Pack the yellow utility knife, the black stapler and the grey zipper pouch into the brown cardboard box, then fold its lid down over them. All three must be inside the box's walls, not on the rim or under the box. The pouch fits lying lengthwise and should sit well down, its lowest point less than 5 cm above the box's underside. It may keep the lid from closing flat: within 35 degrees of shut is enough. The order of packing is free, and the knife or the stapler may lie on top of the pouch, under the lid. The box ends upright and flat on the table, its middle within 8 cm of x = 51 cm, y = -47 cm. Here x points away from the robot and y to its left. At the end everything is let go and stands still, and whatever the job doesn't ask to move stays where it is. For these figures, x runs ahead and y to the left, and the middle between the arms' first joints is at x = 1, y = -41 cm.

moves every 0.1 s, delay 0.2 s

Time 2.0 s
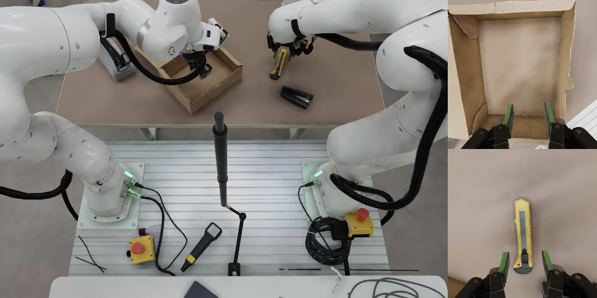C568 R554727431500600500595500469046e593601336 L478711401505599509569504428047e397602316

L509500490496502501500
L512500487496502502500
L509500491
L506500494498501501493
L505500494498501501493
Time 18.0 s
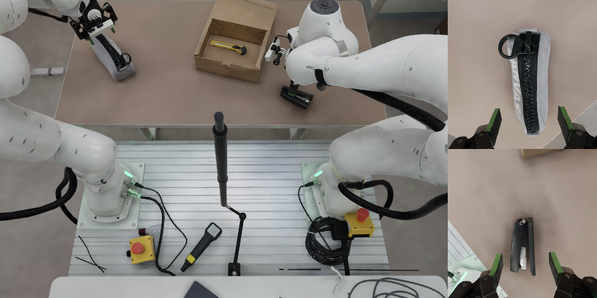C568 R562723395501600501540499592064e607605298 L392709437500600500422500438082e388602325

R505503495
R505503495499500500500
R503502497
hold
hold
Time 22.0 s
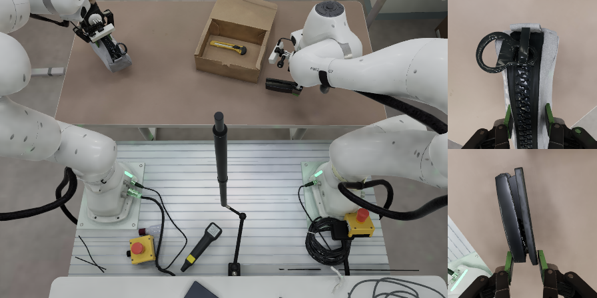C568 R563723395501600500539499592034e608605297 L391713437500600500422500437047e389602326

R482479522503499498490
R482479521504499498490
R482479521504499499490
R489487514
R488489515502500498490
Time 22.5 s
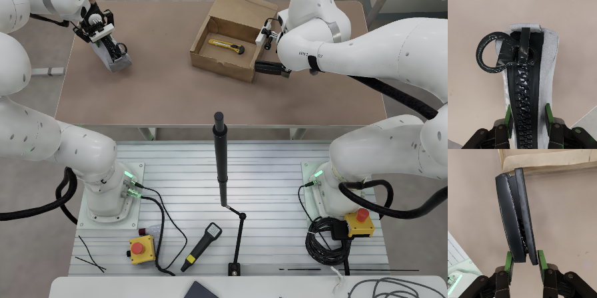C568 R553712406503600507537493593034e604603304 L391713437500600500422500437047e389602326

R484489520503499498490
R477484527504499498490
R485491519
R488495516503499498490
R485496517505498498490
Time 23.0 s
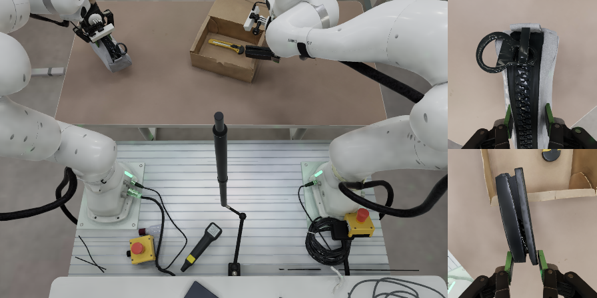C568 R545705417504599512535487593034e600601311 L391713437500600500422500437047e389602326

R479497523507498498490
R480500524506498498490
R482502524506498498490
R482502522506498498490
R481504522506499498490
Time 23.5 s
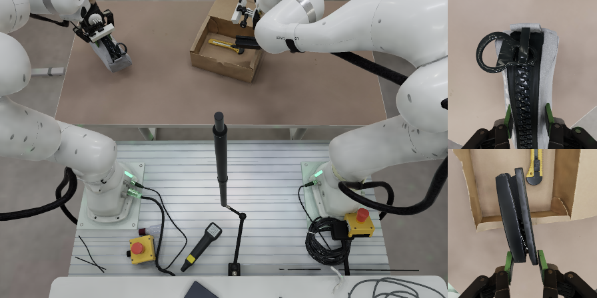C568 R537704427507597521531478592034e596600320 L391713437500600500422500437047e389602326

R481505523506499498490
R481505523506498498490
R481504523506498498490
R484511520505499499490
R487518517504499499490
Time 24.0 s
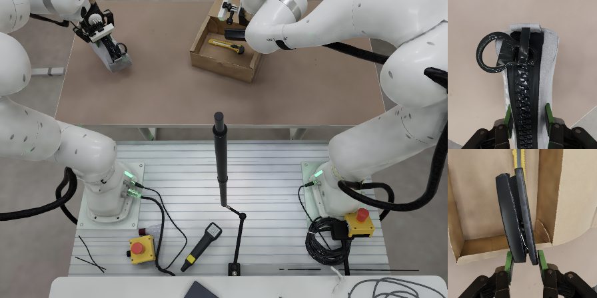C568 R527706439509594532527467591034e591601332 L391713437500600500422500437047e389602326

R494526511
R498527506
R500527503
R500528502
R500528502 L511493499
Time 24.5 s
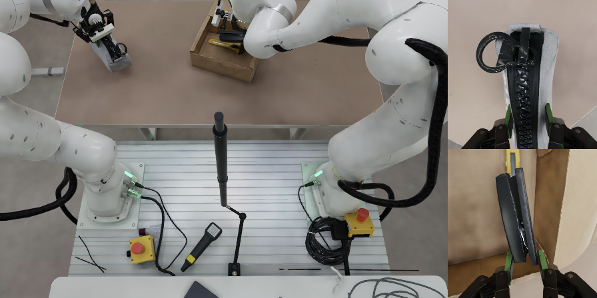C568 R523718445510593535525463590034e588604344 L391713437500600500422500437047e389602326

R500528502 L522485499500498500490
R500518502 L531478499500496500490
R499510501 L530478499500496499490
R499505500 L529480499500496499490
R500505500 L519487498
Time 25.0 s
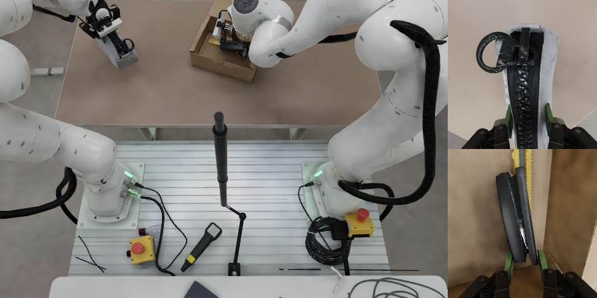C568 R523730446510593536525463589034e586607352 L400707437499600500424500435047e389601324

R500504500500500500523 L520486498499498500490
R500503500500500500523 L523484499499497500490
R500503499500500500523 L532477499500497500490
R500502499500500500515 L521485499
R500500499500500500506 L518487498500497499490
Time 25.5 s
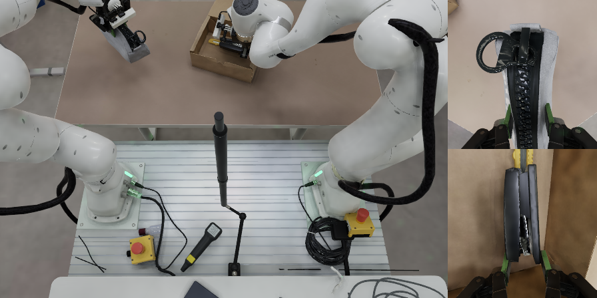C568 R523732446510593536525462589045e586607353 L412698436499600500428499431047e390601322

L523485499500496499490
L531479499500497500490
R500487498 L529479499500497500490
R500474498 L526482500499496499490
R500463496 L524487500499497499490
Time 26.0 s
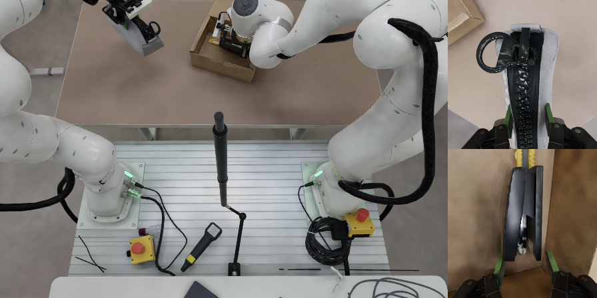C568 R523731446510593536525462589056e586607352 L424689436499600501431500428046e391601322

R500464495 L522491499499498500490
R500467496 L518493500500498500490
R500466497499500502500 L519494499500497499490
R500465497499500503500 L520495499500497499490
R500465497498499503500 L520497499500497500490
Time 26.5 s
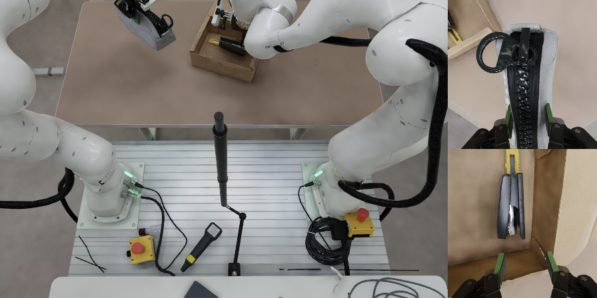C568 R523714445510592537525462589056e588603342 L435683435499600500434500424046e393601324

R501480498 L513498500
R507482505498499504489 L514499500500498500490
R514481511499498507489 L515500500500497499490
R518470514499498509492 L522500500500496499490
R519473512498498508494 L524503500500496500490
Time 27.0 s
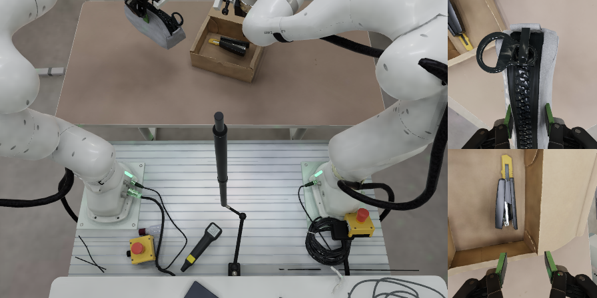C568 R524700446504593535527465590049e591601334 L443682435499600500438500422046e395601325

R517478513498498508494 L524505501500495500490
R515485512499498506500 L520505501500496500490
R514487511499498506495 L521505500500496499490
R514489511498498506495 L524506500500495499490
R520493517498498510490 L531509499500495499490
